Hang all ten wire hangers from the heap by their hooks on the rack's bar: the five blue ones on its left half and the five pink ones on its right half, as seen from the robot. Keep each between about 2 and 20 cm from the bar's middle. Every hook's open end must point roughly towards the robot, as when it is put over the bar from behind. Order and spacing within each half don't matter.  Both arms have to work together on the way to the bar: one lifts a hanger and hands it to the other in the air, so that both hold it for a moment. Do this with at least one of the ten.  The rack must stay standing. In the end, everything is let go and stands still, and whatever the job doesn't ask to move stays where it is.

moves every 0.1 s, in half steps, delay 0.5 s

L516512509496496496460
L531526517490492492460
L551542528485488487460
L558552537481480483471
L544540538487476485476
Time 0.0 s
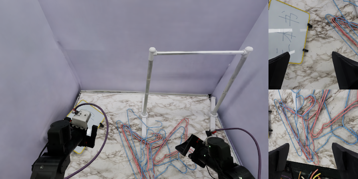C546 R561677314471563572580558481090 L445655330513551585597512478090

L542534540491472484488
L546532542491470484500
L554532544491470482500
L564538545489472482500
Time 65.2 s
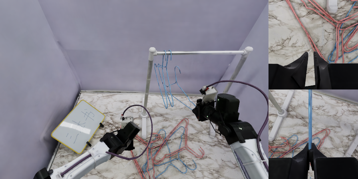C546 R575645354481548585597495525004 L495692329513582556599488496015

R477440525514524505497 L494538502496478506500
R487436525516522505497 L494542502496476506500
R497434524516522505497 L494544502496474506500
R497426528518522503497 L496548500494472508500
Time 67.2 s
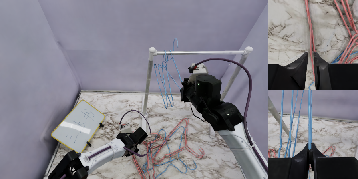C546 R555619363493531595599495509004 L496711326493591541594492532015

R510472496510504506497 L498504510506498508500
R506478498508502504497 L500500510504498504500
R502490502 L502496508
R498502504 L502494506
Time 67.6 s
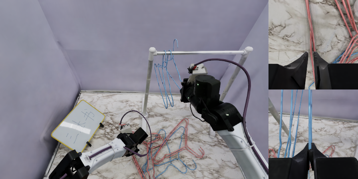C546 R556618363494530595600495507004 L496712326492591542594493533015

R496512506 L500496504
R496512504
R496512504
R496512504
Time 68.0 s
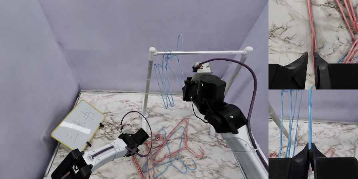C546 R557613362496525597600498505004 L496712327489589543594495533015

R496512504
R496512504
R496512504
R498512504
R498510504
R498510502
R498508502
R500504500
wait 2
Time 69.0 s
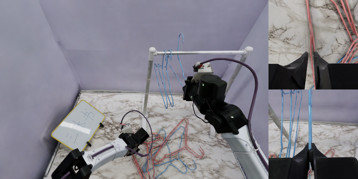C546 R557613362496525597600498505004 L496712328489589544594495534015

R483502481498500500497 L502510500498502502500
R468502463 L500518500496502504500
R462498458500500502497 L502526500494502506500
R466492460502500504497 L500534502492500508500
R494490468506506506497 L502534502492500508500
R511488475508508508497 L500530502492500508500
R519500477510508508497 L500524500494500506500
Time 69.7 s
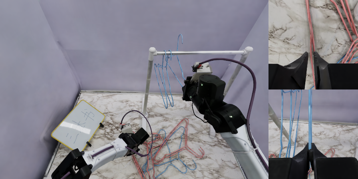C546 R555614361495526597600497506004 L496712328489589544594495534015

R519502479516508509497 L498522500494502506500
R515504481520506509497 L496518498496502504500
R511508483522506509497 L496516498496500504500
R508506492522504509497 L498512498
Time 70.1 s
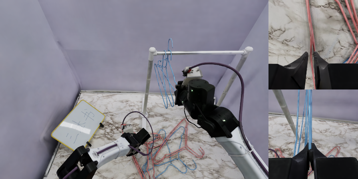C546 R548619357492529596599496509004 L496717328486590541594500534015

R506504498520504507497 L498512498
R508498500518504505497 L498510498
R508490500516504505497 L498508498
R510492498514504503497 L498508498
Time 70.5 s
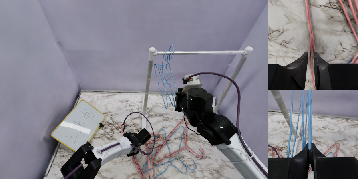C546 R549626355493526596600497508004 L496718328484590540594502534015

R512492495510502502497 L498508498
R512496493508502500497 L498508498
R514498493506502498497 L498506500
R512500493506502498497
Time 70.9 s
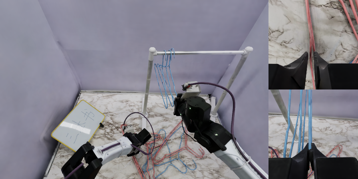C546 R549630356493521598600499507004 L496719328484591539594502534015

R512504493
R512502493
R512500491
R512498491
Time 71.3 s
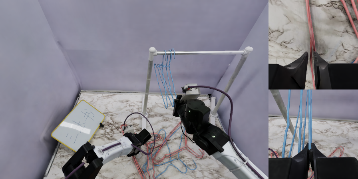C546 R549632356493518598600499507004 L496720328483591539594503534015

R512498491
R512496491
R512496491
R510496492
